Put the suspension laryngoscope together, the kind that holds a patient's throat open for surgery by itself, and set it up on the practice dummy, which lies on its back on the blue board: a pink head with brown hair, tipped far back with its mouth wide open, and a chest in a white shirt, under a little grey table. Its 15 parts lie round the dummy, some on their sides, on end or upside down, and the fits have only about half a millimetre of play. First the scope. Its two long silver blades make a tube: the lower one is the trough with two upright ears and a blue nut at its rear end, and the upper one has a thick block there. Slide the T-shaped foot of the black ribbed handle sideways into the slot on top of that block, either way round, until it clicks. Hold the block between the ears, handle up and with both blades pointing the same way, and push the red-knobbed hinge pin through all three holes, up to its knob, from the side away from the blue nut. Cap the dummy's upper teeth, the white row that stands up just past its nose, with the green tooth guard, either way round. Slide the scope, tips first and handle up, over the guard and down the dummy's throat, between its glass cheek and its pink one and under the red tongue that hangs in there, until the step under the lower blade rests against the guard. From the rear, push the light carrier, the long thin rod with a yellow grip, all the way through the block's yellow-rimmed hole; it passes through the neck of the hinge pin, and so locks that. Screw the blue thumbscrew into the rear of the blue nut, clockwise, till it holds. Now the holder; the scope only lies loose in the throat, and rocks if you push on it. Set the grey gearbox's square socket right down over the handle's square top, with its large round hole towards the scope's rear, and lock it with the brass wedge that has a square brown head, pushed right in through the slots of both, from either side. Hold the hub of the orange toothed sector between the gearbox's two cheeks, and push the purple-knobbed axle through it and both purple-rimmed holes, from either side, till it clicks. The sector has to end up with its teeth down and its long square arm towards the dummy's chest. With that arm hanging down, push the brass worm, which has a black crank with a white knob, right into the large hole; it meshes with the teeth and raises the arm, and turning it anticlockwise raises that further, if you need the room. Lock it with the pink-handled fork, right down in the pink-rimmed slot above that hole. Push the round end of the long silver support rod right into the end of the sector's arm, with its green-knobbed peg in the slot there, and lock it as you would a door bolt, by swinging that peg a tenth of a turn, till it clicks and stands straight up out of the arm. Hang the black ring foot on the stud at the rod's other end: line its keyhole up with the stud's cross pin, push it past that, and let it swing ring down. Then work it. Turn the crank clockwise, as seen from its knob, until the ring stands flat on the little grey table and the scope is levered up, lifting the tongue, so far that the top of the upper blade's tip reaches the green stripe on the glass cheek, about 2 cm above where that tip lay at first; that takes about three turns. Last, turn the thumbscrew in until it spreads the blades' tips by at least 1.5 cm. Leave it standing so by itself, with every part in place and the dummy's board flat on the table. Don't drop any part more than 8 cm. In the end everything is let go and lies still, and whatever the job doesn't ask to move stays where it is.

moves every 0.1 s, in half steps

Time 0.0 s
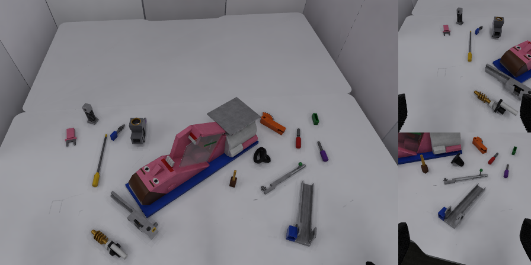C551 R574610282477556579594493532101 L427607275493553585600498510101

R500498504496502502500 L509484513497498488500
R501496510494504504500 L520468526496496478500
R501496516488506503500 L529454540495492465500
R500492520488506505500 L534446551495490458500
R498490524486506505500 L534446559494488453500
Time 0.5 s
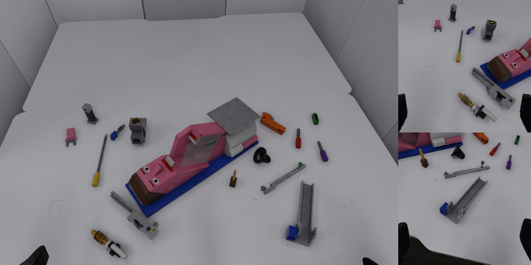C551 R574612284478563575595497531101 L431601280499558582597482514101

R498488528485508507500 L531448563494486453500
R498490530485508507500 L529452568492484453460
R498490532487508507500 L527454570492484453460
R499492534488510505460 L526458574494484453466
R499492534488510505460 L524462578493482455485
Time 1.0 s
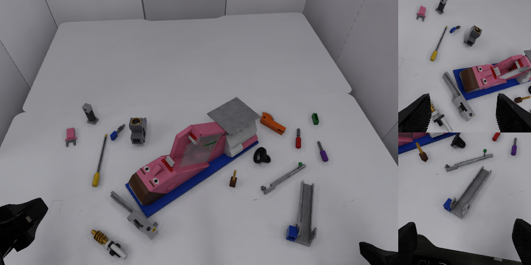C551 R573612288478571566597505526077 L437593293510563577585454526056

R497494534486510503472 L520466582491480455494
R497496536486510505491 L513470585491478457500
R495498536486510503500 L507476587491478459500
R495498536488510505500 L509478587491478457500
R495500538488510505500 L507482589491478457500
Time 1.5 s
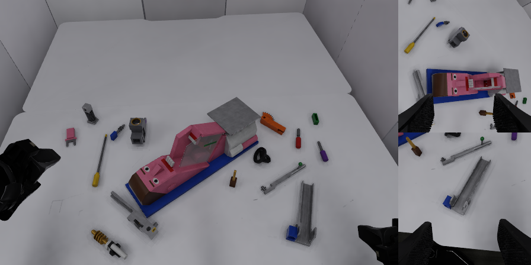C551 R573614294481580557598510518059 L439589310518565574563435542052

R493502538488510505500 L505486591491478457500
R493504538486510505500 L501490590491476457500
R493506538486512505500 L499494592491476459500
R493508538486510503500 L495500592491476459500
R491510537486512503500 L493502592491474459500
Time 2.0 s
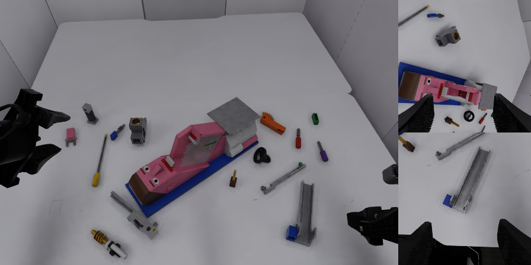C551 R572617299483586548598514511059 L439589327524567571538427556052

R491510537486510503500 L489506591491474459500
R493512538486510501500 L487510593491474459500
R495514538488510501500 L483516591491474459500
R493516536488510501500 L483520589491474461500
R496510528492508499500 L487512561494482473500
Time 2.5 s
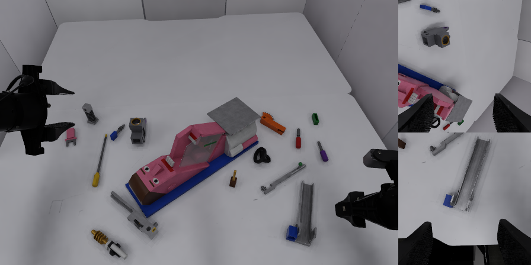C551 R570622305485592537599516501059 L436594346530565569504426567052

R496510528492508499500 L485514561494480473500
R494514530490508499500 L481518569492478469500
R496510526494506500500 L484514555494482475500
R496514528494506500500 L482522557494480473500
R496518530492508497500 L479526563494478471500
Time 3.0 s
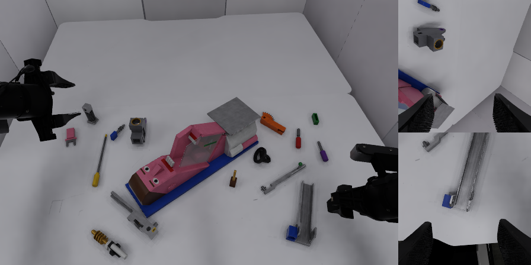C551 R569626308486595528599516495059 L433599357532565569483432571052

R496512526494506498500 L482520553496482478500
R496516526492508497500 L478526556494480475500
R496520528490508497500 L475530560492478471500
R496516526494506498500 L478524550494482475500
R496518526494506498500 L476532552494480475500
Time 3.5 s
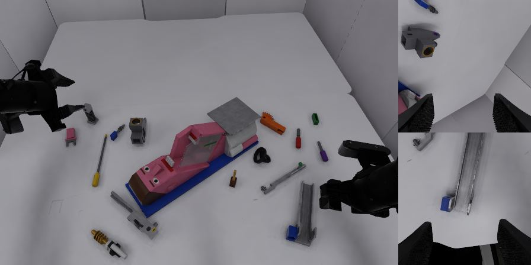C551 R568631311489597521598514489059 L429606367533564569464440572052

R494522526492506497500 L474538556492476473500
R496518524492506497500 L476530548494480477500
R496522524492506497500 L472536548494478475500
R494526524490508497500 L470540552494476473500
R494522522494506498500 L475532544496480478500
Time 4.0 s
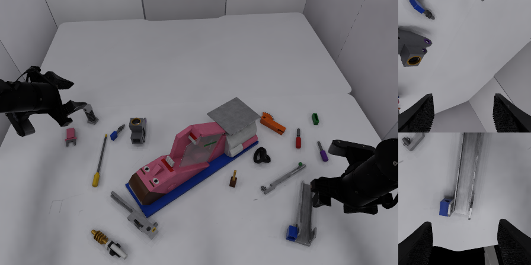C551 R567637314491599512598511482059 L424616377533563570445453569052

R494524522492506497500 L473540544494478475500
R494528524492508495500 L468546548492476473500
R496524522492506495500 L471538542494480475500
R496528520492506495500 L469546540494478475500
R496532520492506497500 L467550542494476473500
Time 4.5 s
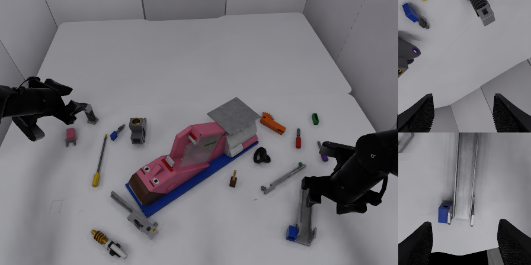C551 R566643316493600504597507476059 L418626384533562571429467562052

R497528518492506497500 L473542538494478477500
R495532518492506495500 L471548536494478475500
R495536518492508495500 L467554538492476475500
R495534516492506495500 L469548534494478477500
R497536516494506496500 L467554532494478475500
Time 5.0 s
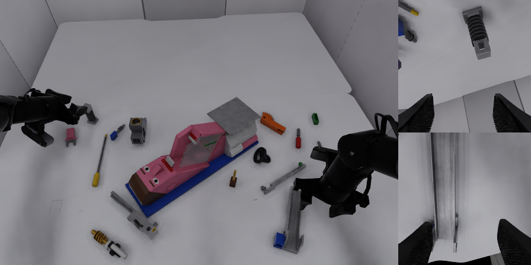C551 R565650317496600496596503471059 L413639391532562572416482552052

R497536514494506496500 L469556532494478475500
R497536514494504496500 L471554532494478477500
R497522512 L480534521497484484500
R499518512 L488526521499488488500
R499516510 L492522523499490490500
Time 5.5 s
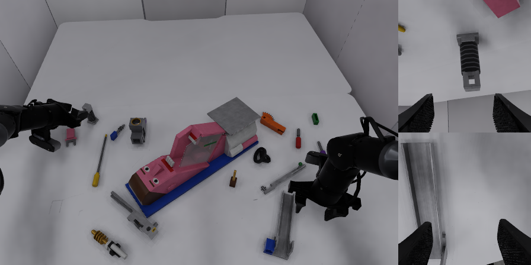C551 R565656318497600492595500469059 L409649395531561573410494543052

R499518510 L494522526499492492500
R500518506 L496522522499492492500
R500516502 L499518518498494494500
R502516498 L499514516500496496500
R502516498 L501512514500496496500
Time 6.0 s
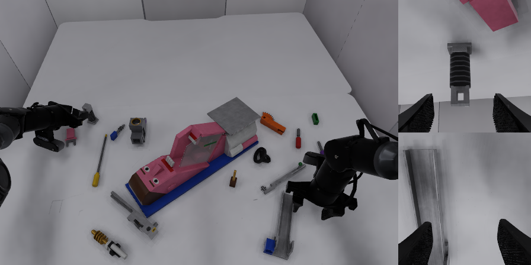C551 R564658319497600494595501469059 L407653398529561574408498538052

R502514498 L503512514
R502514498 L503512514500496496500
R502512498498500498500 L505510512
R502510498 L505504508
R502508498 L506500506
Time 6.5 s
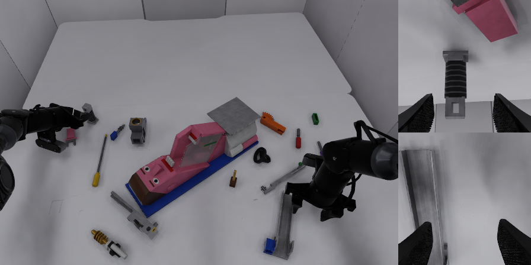C551 R564660319497600493595500468059 L406656400529561574407499537052

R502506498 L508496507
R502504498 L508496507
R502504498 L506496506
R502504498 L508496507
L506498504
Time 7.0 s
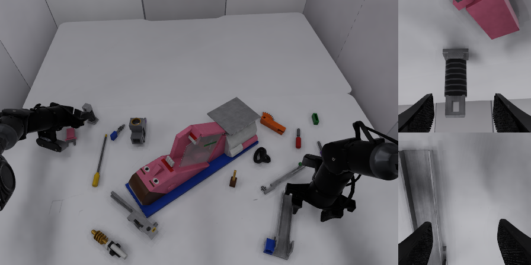C551 R565660319498600493595500468059 L407656400529561574407499537052

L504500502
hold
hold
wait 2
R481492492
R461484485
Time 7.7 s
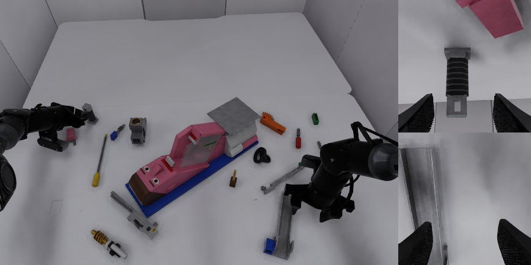C551 R563660318498600493595500469059 L407656401529560574407500537052

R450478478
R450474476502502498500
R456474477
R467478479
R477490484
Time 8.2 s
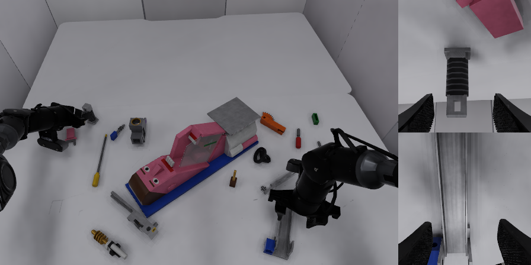C551 R554658314499600494595499469059 L407656401529560574407500537052

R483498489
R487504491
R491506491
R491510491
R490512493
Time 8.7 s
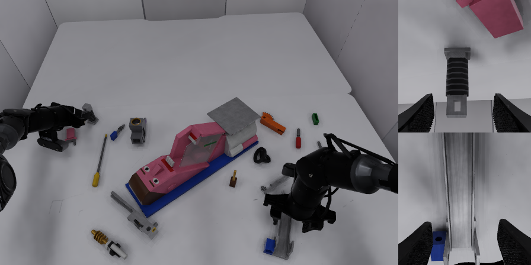C551 R551659312500600494595498468059 L407656401529560574407500537052

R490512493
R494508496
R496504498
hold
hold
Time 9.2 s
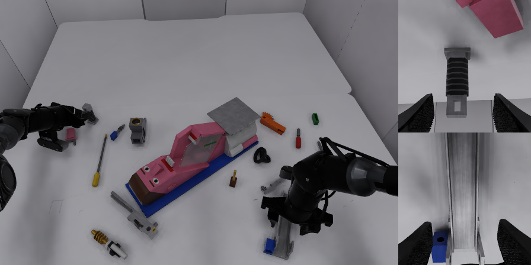C551 R550660311500600494595498468059 L407656401529560574407500537052

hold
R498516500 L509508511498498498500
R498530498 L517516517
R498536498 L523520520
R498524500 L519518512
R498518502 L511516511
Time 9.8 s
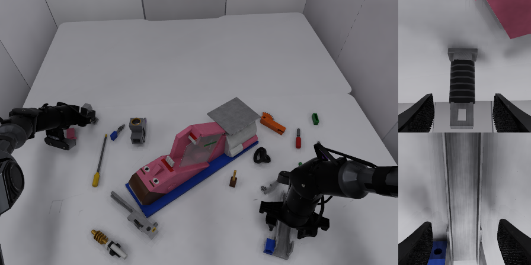C551 R550665310500600494595498468059 L410658404529560575406501535052

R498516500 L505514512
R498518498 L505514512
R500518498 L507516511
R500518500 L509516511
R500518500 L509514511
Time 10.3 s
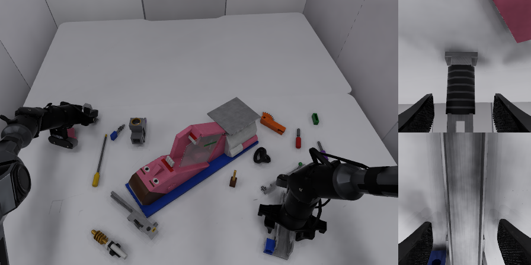C551 R550669310500600494595498468059 L411661407529560575406501535052

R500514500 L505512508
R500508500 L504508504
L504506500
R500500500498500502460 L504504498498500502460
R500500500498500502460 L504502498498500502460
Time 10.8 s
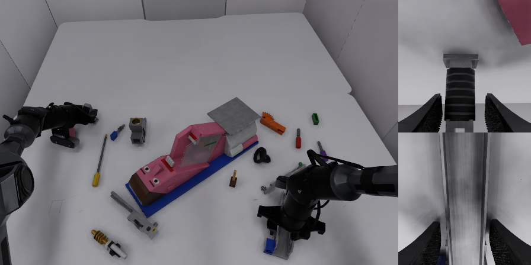C551 R550670310500600494595498468044 L411662408529560575406501535038

R500500498498500500460 L504504498498500502463
R500500500500500500471 L502504498498502502477
R500498500500502500471 L502502498498502502477
R500500500500502500471 L502502496498502500477
hold
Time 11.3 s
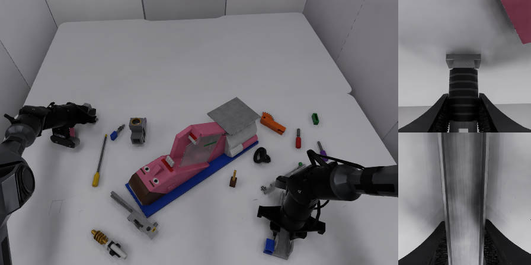C551 R550670310500600494595498469030 L411662408528561574406501535024

hold
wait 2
R500490502 L498472496500502502490
R500480502 L497442492500502506490
R500470504 L497418490499504508490
R498470504 L498424494504502506490
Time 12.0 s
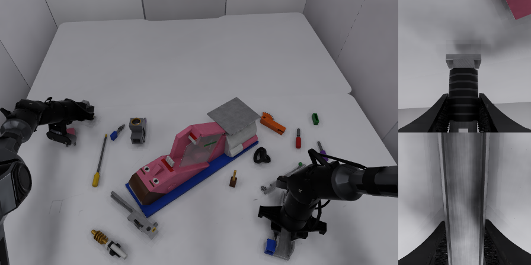C551 R550670310500600493595498469030 L411657407528563573407499537024

R496466506 L505420488507508511490
R494462506 L512418481509512517490
R496460506 L516418475510516521490
R483458509 L520412471512520525490
R473460512 L524410470514522529490
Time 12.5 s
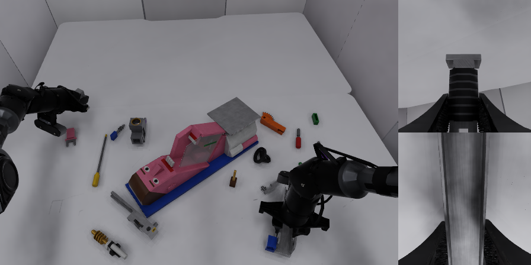C551 R549664310500600493595497468030 L413640402527562574411486544024

R469462512 L526422472514520525490
R465464513502498502490 L531424468514522525490
R461466513502496502490 L531424464516522527490
R463470511 L527432468514520525490
R461472509 L527428464516520525490
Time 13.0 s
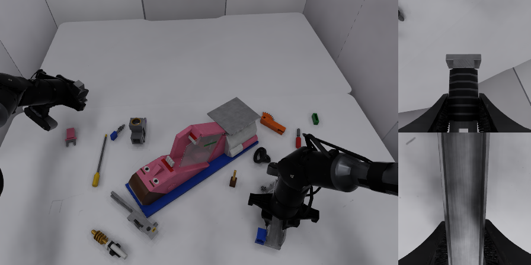C551 R543659313500600494595499469030 L418627395528561574423469555024

R459472507502498502490 L527426458516520527490
R463476505 L523438464514518525490
R461474505502496502490 L525436460516520527490
R460474505 L528436454518520529490
R464476503 L523444460516518525490
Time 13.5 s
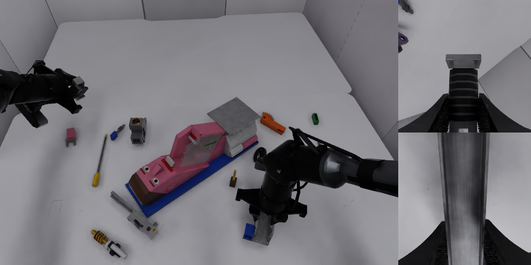C551 R535655314499600495596500471030 L424616386529560575438452562024

R462474501 L523442456518518525490
R458474501500496502490 L524440450518520529490
R462476499 L521450458516516525490
R460476499 L524448454518518525490
R458474497502498500490 L524448444518520529490
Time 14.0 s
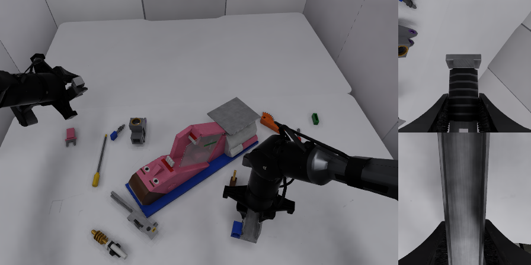C551 R529652314498600495596500473030 L429607377530558576454440565024

R462476497 L520458453516516525490
R460476497502496502490 L520456449518516525490
R458476497 L523458442520518530490
R464478497 L518464451516516525490
R460480495 L520464447518516527490
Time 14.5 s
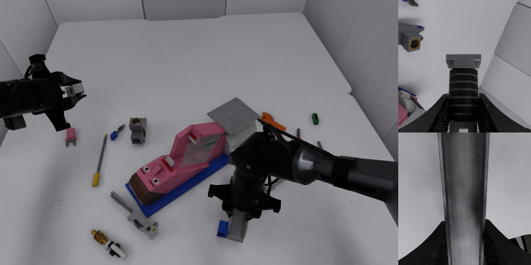C551 R520649314498600496597501474030 L434599364531556577475427563024

R456480493500496500490 L521464437520518530490
R462482493 L516472447516516525490
R459486491 L516472445518518527490
R455488490500496500490 L519474437518518529490
R463490491 L516480447516516525490
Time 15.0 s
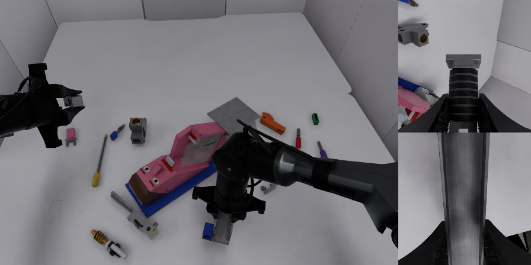C551 R513648312498600496597501475030 L438595352531554578494419559024

R461494489 L516482443518516527490
R457498489 L517486433520518532490
R463496491500496500490 L514488447516514525490
R463502489 L512488443518516527490
R461508489 L513492437520518532490
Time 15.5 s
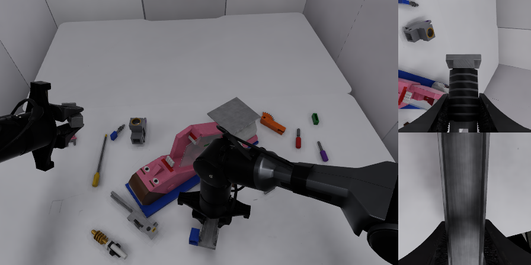C551 R505651310499600495597500477030 L443594338532552579517415549024

R467504489 L510494449516514525490
R467510491500498500490 L510498445518516527490
R463516491 L511502437520518532490
R468512494 L510502451516514525490
R468516494502496502490 L510504449518516527490
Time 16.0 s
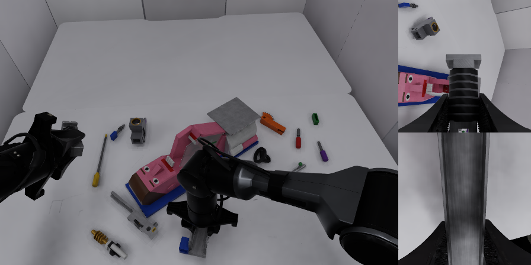C551 R500656307502600493598497478030 L446595325533551580538415538024

R466522493 L511510439520518532490
R470514498 L506508452516514525490
R472518498 L506512454516512525490
R474518502 L505514456516512525490
R476518502502498504490 L505516456516512525490
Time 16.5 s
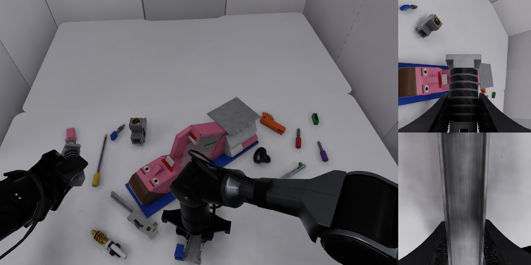C551 R497662306502600493598496479030 L448598313534549580555420525024

R480508502 L500508472513508517490
R482506503 L500504480513506515490
R484504503504498506490 L499504482513506515490
R484504503504498506490 L499506482511506513490
R486504503 L497504486511504513490
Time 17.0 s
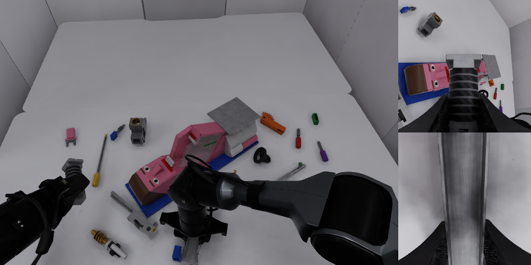C551 R496666306502600493598497479030 L449601308534548581564425517024

R490506499 L497504488509504511490
R492506499 L499502488509504509490
R494504498 L499502490509504509490
R494506498 L501502488508504507490
R494502498 L501500492506502504490
